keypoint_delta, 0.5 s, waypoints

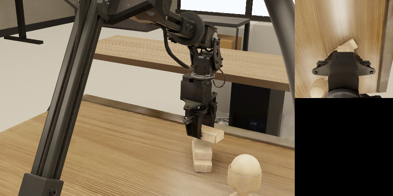R 94 295 643, -1 100 0, 62 1 79, 29. Camera 352, 0 35 94, 100 0 0

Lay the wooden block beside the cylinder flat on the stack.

R493514500522501521485500475
